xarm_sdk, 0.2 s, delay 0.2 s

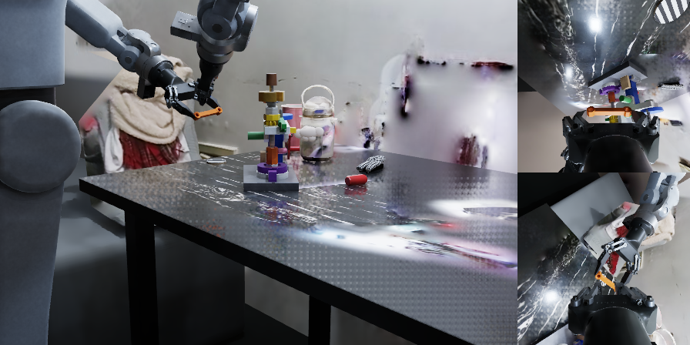R 434 73 190, 33 74 -58, 59 32 74, 25. L 470 112 148, 17 -86 -47, 99 15 8, 86. Camera -278 -1018 304, 61 76 -22, 78 -62 0
right.set_servo_cartesian([434.2, 73.3, 189.8, 128.3, -19.3, 141.6])
right.set_gripper_position(210)
left.set_servo_cartesian([469.8, 112.0, 148.0, 170.2, 61.3, 90.1])
left.set_gripper_position(716)

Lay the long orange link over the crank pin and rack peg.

right.set_servo_cartesian([447.3, 72.4, 182.1, 123.5, -8.1, 155.6])
right.set_gripper_position(222)
left.set_servo_cartesian([469.3, 112.3, 147.8, 170.4, 61.1, 90.2])
left.set_gripper_position(374)
